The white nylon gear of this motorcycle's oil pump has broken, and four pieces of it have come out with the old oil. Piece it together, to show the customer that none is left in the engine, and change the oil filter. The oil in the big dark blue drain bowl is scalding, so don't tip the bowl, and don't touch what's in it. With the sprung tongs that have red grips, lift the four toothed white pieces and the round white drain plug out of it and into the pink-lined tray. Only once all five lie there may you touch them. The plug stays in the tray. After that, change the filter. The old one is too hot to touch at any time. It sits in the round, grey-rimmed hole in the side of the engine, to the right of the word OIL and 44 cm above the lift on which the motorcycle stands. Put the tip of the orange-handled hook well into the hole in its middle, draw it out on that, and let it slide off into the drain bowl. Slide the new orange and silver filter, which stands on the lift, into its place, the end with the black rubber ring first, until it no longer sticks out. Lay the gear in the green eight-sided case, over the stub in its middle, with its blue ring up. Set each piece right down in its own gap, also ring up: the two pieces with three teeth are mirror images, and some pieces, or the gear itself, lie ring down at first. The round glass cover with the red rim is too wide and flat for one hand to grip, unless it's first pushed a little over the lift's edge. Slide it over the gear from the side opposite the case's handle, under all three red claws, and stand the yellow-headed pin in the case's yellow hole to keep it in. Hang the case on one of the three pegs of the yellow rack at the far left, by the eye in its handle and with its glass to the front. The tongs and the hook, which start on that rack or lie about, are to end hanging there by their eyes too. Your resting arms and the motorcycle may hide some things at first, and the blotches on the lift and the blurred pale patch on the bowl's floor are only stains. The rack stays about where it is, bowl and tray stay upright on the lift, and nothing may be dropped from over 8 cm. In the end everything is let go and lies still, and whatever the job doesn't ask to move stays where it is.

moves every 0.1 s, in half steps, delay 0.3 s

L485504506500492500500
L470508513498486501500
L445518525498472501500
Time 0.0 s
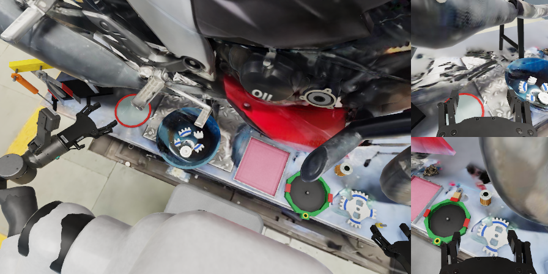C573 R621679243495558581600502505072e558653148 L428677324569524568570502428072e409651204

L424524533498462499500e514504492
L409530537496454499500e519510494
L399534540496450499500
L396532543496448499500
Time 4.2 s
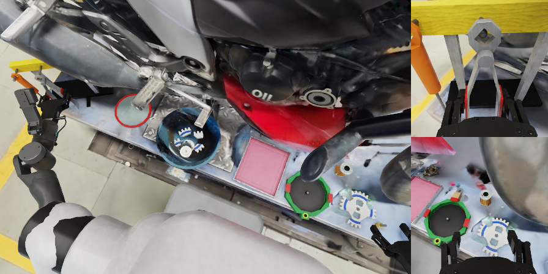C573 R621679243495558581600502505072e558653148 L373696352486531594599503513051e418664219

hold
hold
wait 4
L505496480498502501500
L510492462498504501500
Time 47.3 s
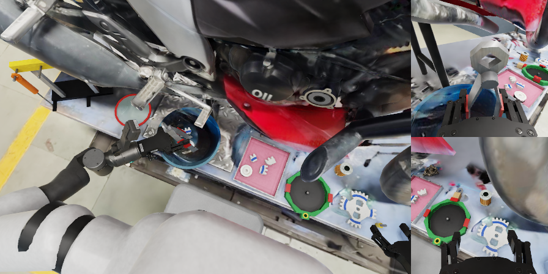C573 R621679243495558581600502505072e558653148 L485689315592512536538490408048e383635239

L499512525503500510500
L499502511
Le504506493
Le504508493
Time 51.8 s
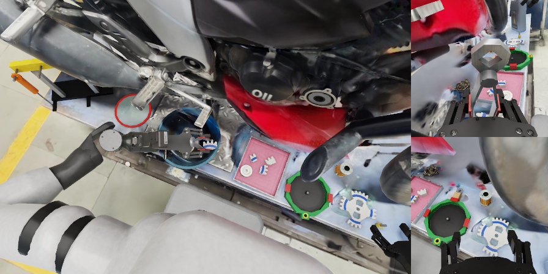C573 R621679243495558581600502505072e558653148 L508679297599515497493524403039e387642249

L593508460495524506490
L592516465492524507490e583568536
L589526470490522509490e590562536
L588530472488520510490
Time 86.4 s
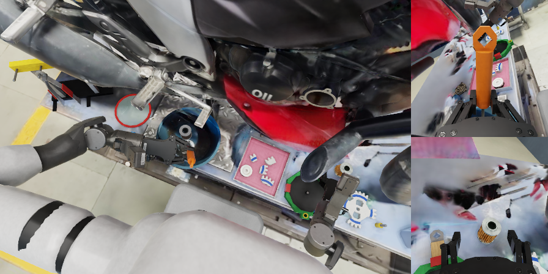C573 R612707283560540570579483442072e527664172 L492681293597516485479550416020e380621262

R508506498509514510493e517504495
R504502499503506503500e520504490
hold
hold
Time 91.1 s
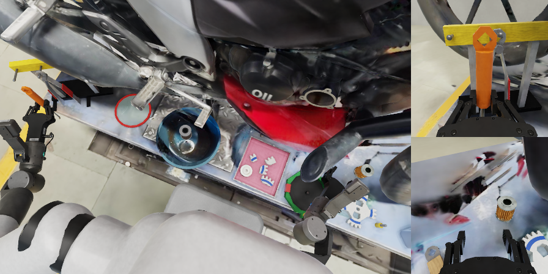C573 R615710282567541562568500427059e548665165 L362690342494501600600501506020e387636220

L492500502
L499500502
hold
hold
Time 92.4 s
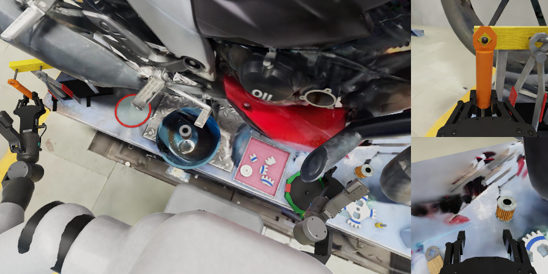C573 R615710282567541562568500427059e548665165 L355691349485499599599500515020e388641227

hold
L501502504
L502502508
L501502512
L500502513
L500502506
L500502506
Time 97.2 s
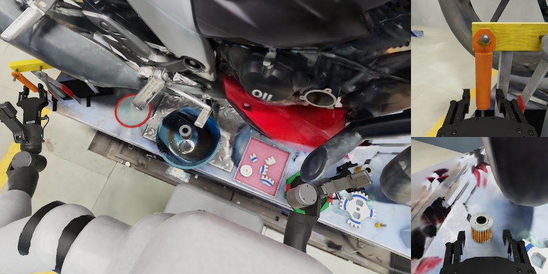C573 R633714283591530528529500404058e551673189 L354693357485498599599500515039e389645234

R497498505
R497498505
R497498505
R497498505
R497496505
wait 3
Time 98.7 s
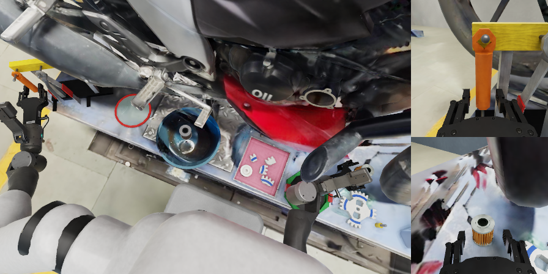C573 R634714284592530526528500404058e552674191 L354693357485498599599500515039e389645234

R509504502
R509504502498502501500
R509504502
R509504502498502499500
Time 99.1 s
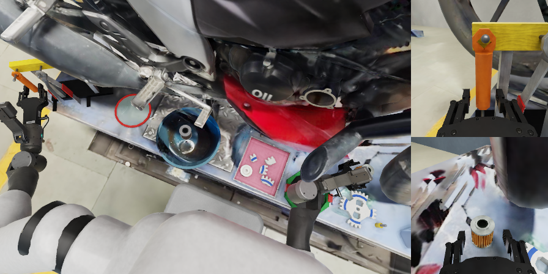C573 R635715284592529525527498404058e556674192 L354693357485498599599500515039e389645234

R508506500e515500508
R508506500498502499500e515500508
R509504502
R507504502500502500500
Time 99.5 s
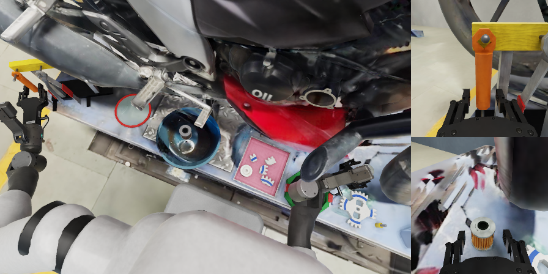C573 R636716285593529524526497403058e557674193 L354693357485498599599500515039e389645234

R509504502500502500500
R509504502498504499500
R508504500
R509504502
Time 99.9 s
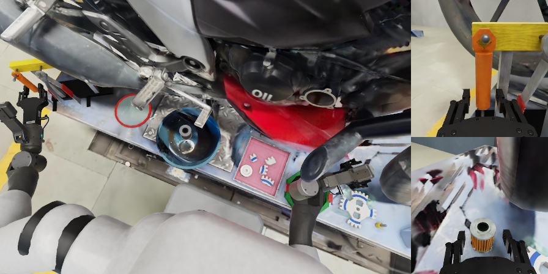C573 R638716285593529523525496403058e558674195 L354693357485498599599500515039e389645234

R508504500498502501500
R509504502496504501500
R508504500496504501500
R509504502496504501500
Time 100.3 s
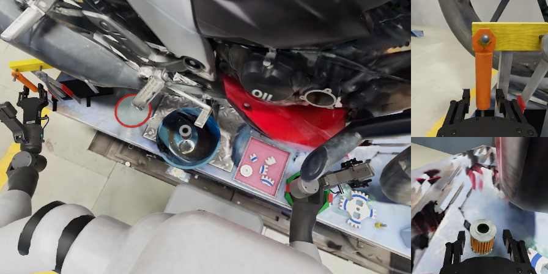C573 R639717286593529521523495403058e559674197 L354693357485498599599500515039e389645234

R508506500496504501500
R508504500494506502500
R508504498492508502500
R508502500492508502500
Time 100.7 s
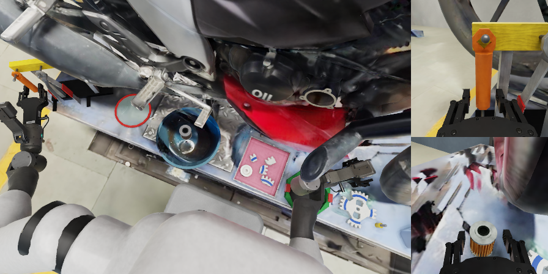C573 R640717286594530518521492403058e559674200 L354693357485498599599500515039e389645234

R509504502492508502500
R506502500496506501500
hold
R501502498
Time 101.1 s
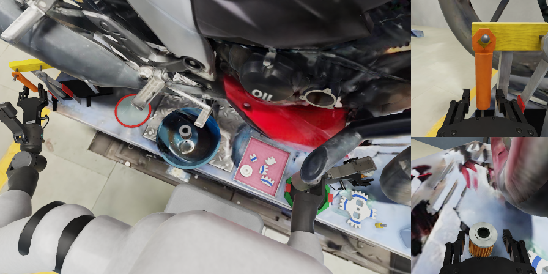C573 R642718286594532512516488402058e559674203 L354693357485498599599500515039e389645234

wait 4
R504502499
hold
R502500499500500500460
R502500499500500500460
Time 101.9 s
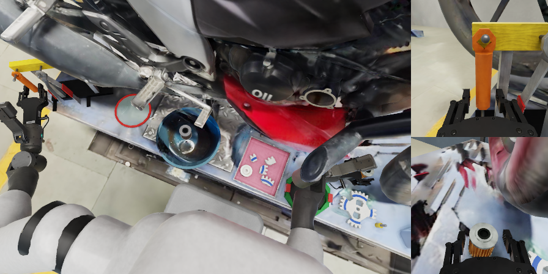C573 R642718286594532510515487402058e559674205 L354693357485498599599500515039e389645234

R500500500500500500460
R500500500500498500460
R500500500500498500460
R500500500500500500460
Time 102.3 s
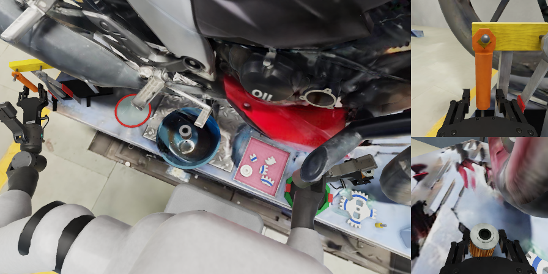C573 R642718286594532510514487402044e559674205 L354693357485498599599500515039e389645234

R499496498501496498490
R497494497503492495490
R496492495505490494490
R494492495505490494490
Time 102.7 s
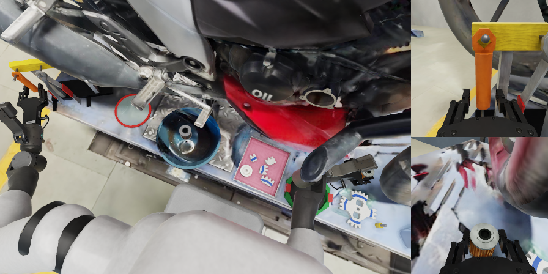C573 R642718286594532511515487402044e559674203 L354693357485498599599500515039e389645234

R495490497504490493490
R493492498504488493490
R495492497505488494490
R494490495505490494490
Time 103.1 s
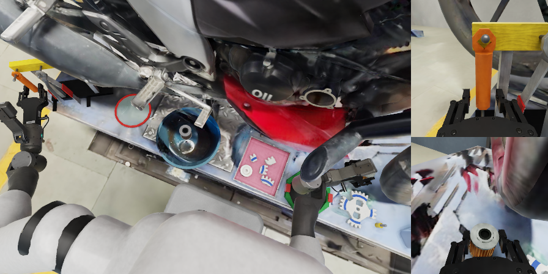C573 R642716285595527517521490403044e560674199 L354693357485498599599500515039e389645234

R494490495505490494490
R493490496505490494490
R485488498505492496490
R476486503506492500490
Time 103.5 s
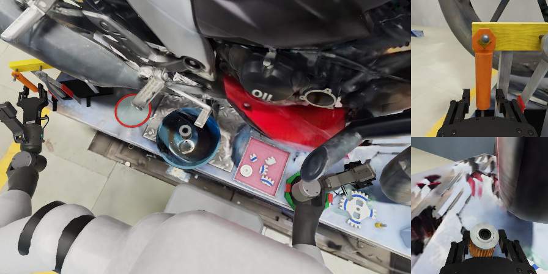C573 R641714285594522525527492404044e561673194 L354693357485498599599500515039e389645234

R471484506507494504490
R468484505506496507490
R470486505506498507490
R472488504506498507490
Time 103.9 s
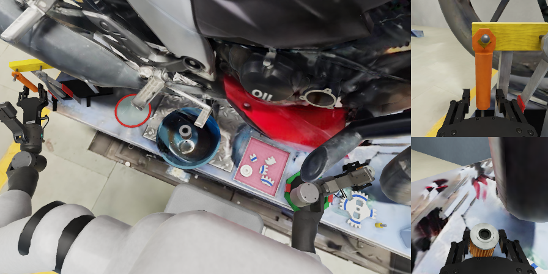C573 R638712285593521530532496405044e560673190 L354693357485498599599500515039e389645234

R484494503
R492500502
R496502499
R496502501
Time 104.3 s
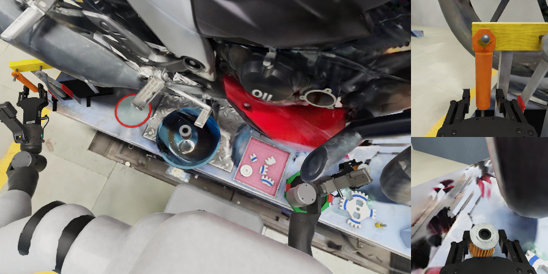C573 R633709286592523532533501405044e558673187 L354693357485498599599500515039e389645234

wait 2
R479498500499490504490 L503502480
R460496499500482508490 L507502458
R428488496501470512490 L533504449498502513500
R401482498501458518490 L561502451498504528500
R382480495502450522490 L596504472498508542500
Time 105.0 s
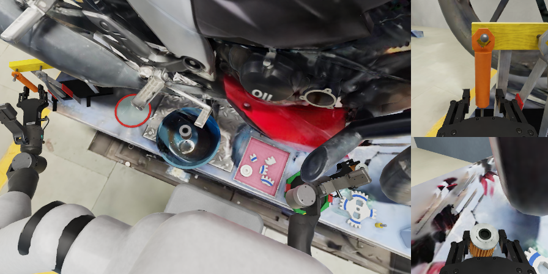C573 R630709286590525536536502407044e558672184 L354693355486498599599500514039e389645233

R377476494502448522490 L613506488498510551500
R372476491502448522490 L622500496501512554505e524522474
R372474491502448522490 L619500492503512553505e533530470
R372476491502446522490 L611492486509514552505
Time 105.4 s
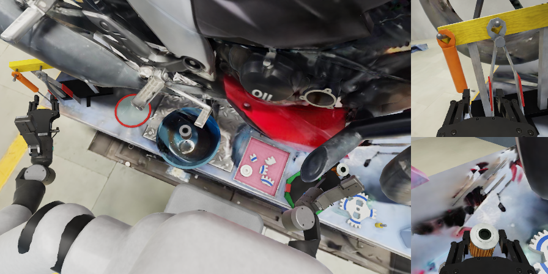C573 R608706286568537564565511425044e561664165 L371694348491495599595530510039e390643225

R373476493502446522490 L612488484513518550500
R374478491502448522490 L610492476515520550500
R376476490502448522490 L611490474515520550500
R376476490502446522490 L607488467516524547500
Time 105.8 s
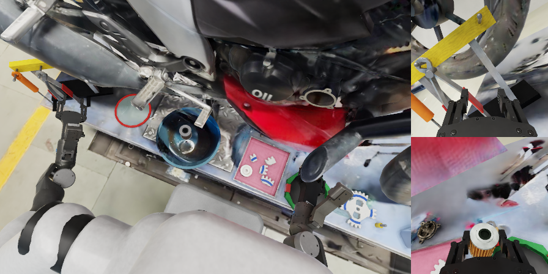C573 R581701285532543584585525454044e569653152 L395693345506490599576565502045e394646220

R377474492502446522490 L607486460517528545500e511502482
R377476492502448522490e536488510 L601488454519528544505e506498484
R375474493503448524490e531502520 L596482451523528541505
R377474494503448524490 L599484448523532541500
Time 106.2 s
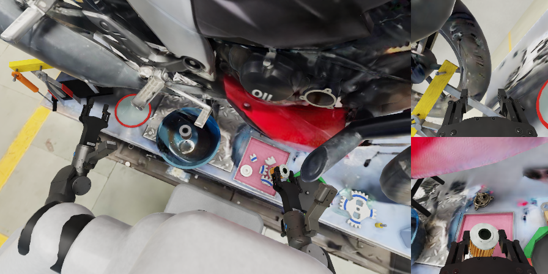C573 R559697284497544590591539485044e578646149 L416691339525485595551586500045e396648217

R379476494504448522490 L600486444521534542500
R379478494504448522490 L597488438524536539500
R377476492502448522490 L595488435525536536500
R393478496504454520490 L590494430529536533500
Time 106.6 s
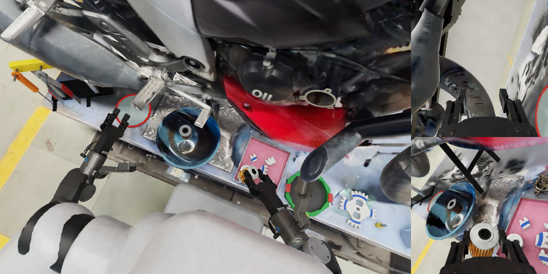C573 R530691282452537580580555523044e585648155 L439689327554483582518598508050e395645216

R405480496503460518490 L588496424532538530500
R437490498501472512490 L581504420533540526505
R460492499502482508490 L578504417536542523505
R483498499501492502490 L571508415537542518500
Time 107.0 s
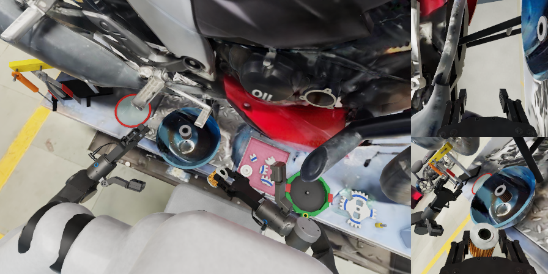C573 R508687280424527559560565547044e587655166 L458688313578485561498596527050e391642218

R493500498 L567512414537542514500
L564516413537542514500
L564516413537542514500
L557512419532540511500e486496546
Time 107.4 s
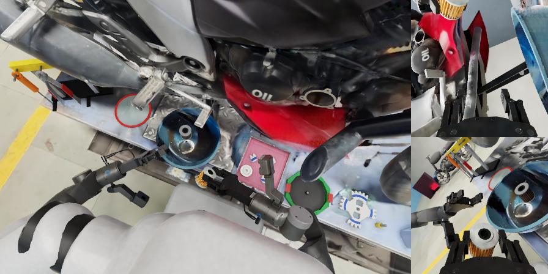C573 R503686280419524554554566552044e587659171 L473689295594485531496585552054e389642223

L551508427530536510500e485494550
L535506448521526506500
L524500468513516502500
L511500486507506502500
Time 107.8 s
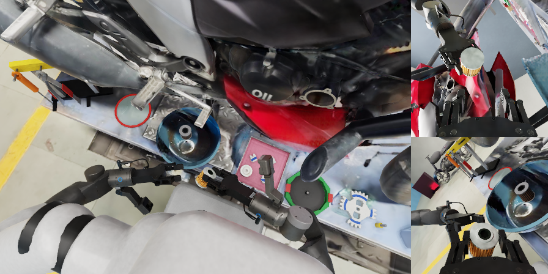C573 R503686280419524554554566552044e587659171 L485693278600491500506570571054e388642230

L503498497e493494512
Le495494512
hold
hold
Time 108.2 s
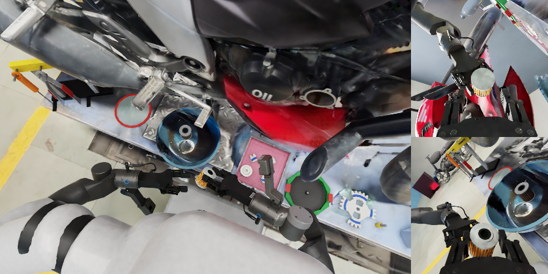C573 R503686280419524553554566552044e587659171 L488693274600493494510566575054e387642233

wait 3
L517498501502504499505
L532498501504506501505
L540496503504504501500
L542496500502504499500
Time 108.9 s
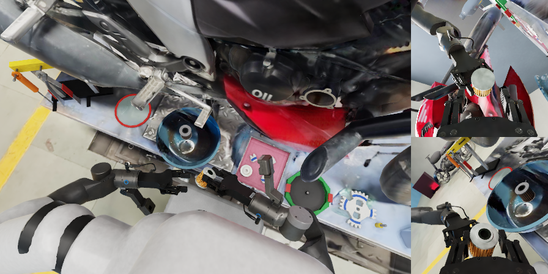C573 R503686280419524553554566552044e587659171 L488693274599493493510566575055e387642234

L537496498e504510522
L532496497e502506520
L526498495
L524498495
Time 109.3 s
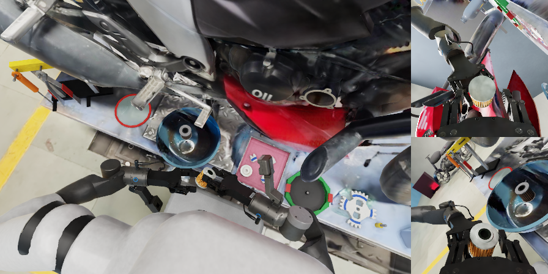C573 R503686280419524553554566552044e587659171 L496693274599494490512564576059e389645236

L514498498500500500460
L504500499500500500460
L500500500500500500460
L500502500500500500460
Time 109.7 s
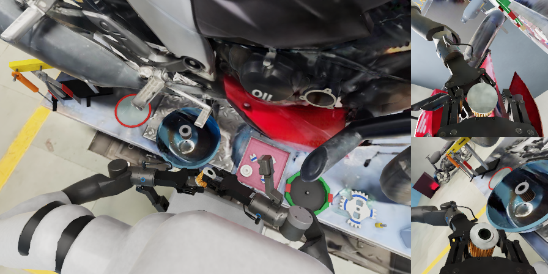C573 R503686280419524553554566552044e587659171 L501693274599493490512564576047e389646238

L500502500500500500460
L500502500500500500460
hold
hold
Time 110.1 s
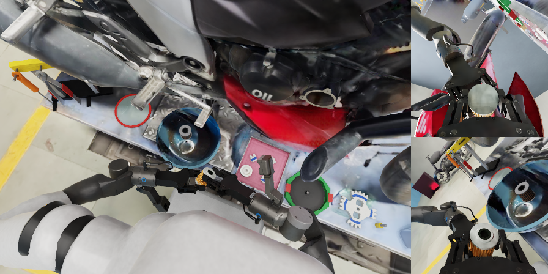C573 R503686280419524553554566552044e587659171 L501692274599493490512564576043e390646238

hold
hold
R500498500501500502514
R500498500501500502513
R500500500500500500511
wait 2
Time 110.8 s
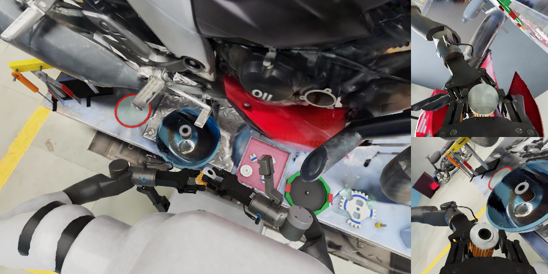C573 R502686280418523553553566553053e587659171 L501693274599493489512564576043e390646238

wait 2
R513496494
R525492486
R539490478
R546488472
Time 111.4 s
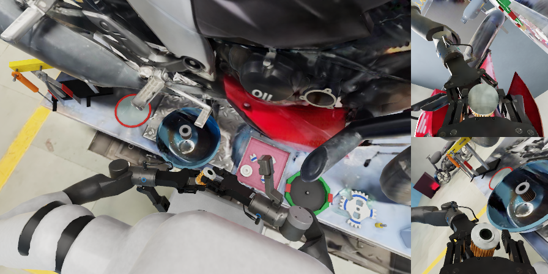C573 R503686279419524553554566552055e587658171 L501693274599493490512564576043e390646238

R538490479
R525492486
R513494494
R506498498
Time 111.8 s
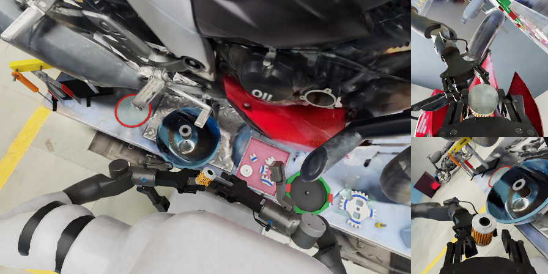C573 R510684275419524553554566552055e592653167 L501693274599493490512564576043e390646238

hold
hold
hold
hold
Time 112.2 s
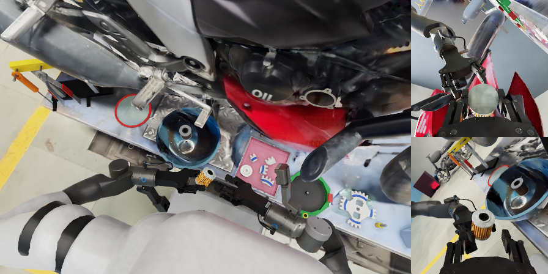C573 R512684274419524553554566552055e593650165 L501693274599493490512564576043e390646238

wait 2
R504502501e500500500
R516508499504500493500e501496496
R534522501508500483500e502492491
R548532501510498476500e505488488
R564538498512498469500e506484486
R581548493514496463500e507480481
R592554488514494456500e507476481
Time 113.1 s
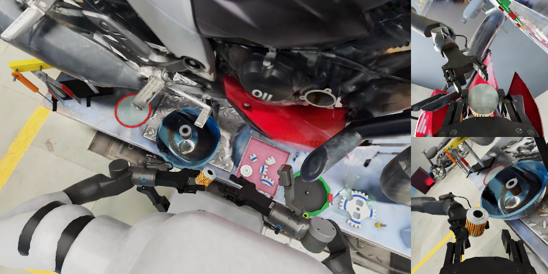C573 R517687273421529554559558556055e594648163 L501693274599493490512564576043e390646238

R608560483511492451500e509474481
R619560478509488445500e509472481
R631562472506486442500e510470483
R642558465502484441500e510468483
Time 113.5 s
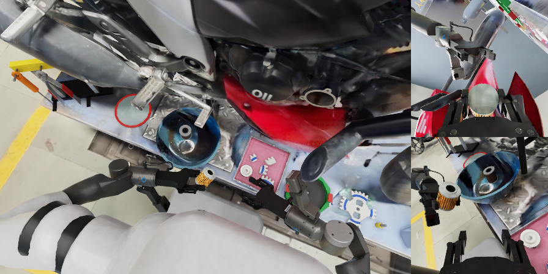C573 R535697271429546553570531565055e595644160 L501693274599493490512564576043e390646238

R652554458497484438500e510468483
R661544453494482437500e510466485
R663532450491482440500e511466486
R665522450487484441500e511468488
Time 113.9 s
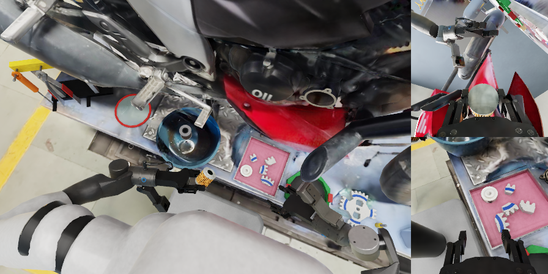C573 R559708265446569548568503573055e597639157 L501693274599493490512564576043e390646238

R660510449486486444500e509470489
R652498449485488448500e508472491
R638488453485490454500e508474491
R619482459486494460500e507478496
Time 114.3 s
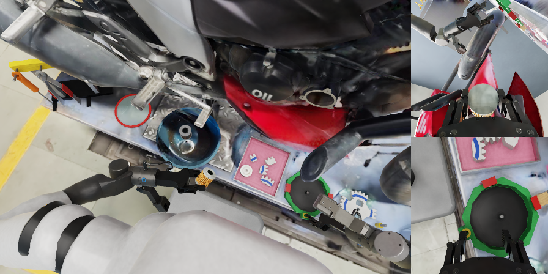C573 R596714253479591535552480583055e600632154 L501693274599493490512564576043e390646238

R599482467489496468500e505482496
R569484473489496478500e504488499
R544490485494498487500e504494499
R519496494e502498499
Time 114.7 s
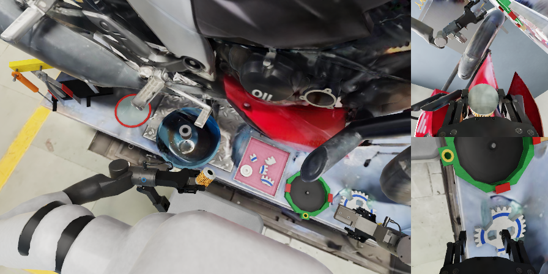C573 R620711245504597525540475588055e601627153 L501693274599493490512564576043e390646238

R507500496
hold
hold
hold
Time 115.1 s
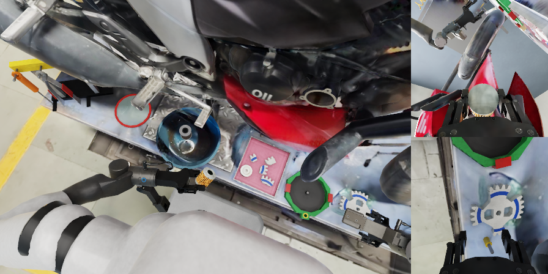C573 R625710243509597523538476589055e602626153 L501693274599493490512564576043e390646238

hold
R507510510500502500494
R511520522500502500494
R517530537500500500485
R521536544500500500488e547488555
R518528534498500499488e534492546
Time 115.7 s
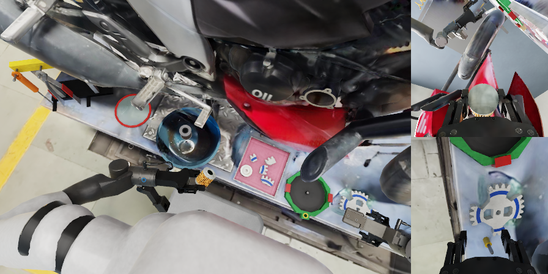C573 R626711245510597523538475589051e604626156 L501693274599493490512564576043e390646238

R514518521498500499494
R505508511
R503502503
hold
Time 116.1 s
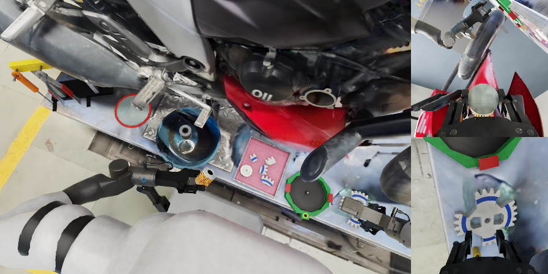C573 R629717251510597522538476589035e610625163 L501693274599493490512564576043e390646238

hold
L509486502491504496490
L520472505480508495490
L534452511468514491490
L544440514459518487490
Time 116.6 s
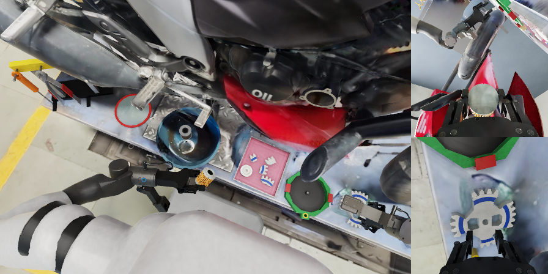C573 R630717252510597522538476589035e610626164 L501692274599493489513566574043e390647239

L551432516456518484490
L551430516453518482490
L551428518453518482490e534532538
L554428520453518482490e539532534
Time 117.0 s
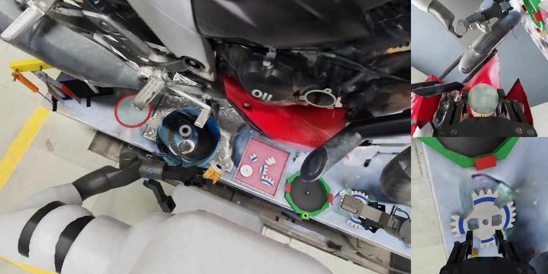C573 R630717252510597522538476589035e610626164 L508683276597483483524581554043e393650243

L555428517453516481490
L555426517452512479490
L556422519453506476490
L558418521453502474490
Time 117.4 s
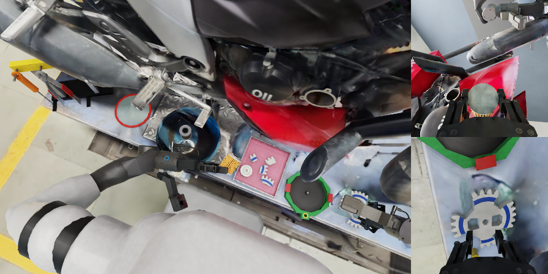C573 R630717252510597522538476589035e610626164 L520666280590461481542590514043e402658249

L558416519452498472490
L557414517454496470490
L552422514459492473490
L546430514464488475490
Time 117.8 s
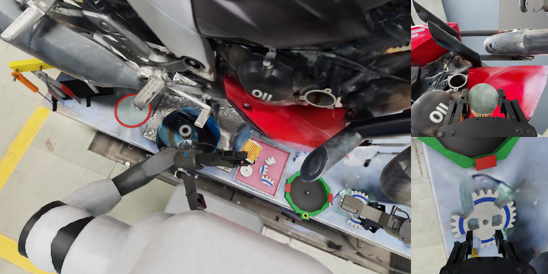C573 R630717252510597522538476589035e610626164 L531650285581442497557581483043e414666245

L532452509476490482490
L520468503486494487490
L509486504492498494490
L502496499
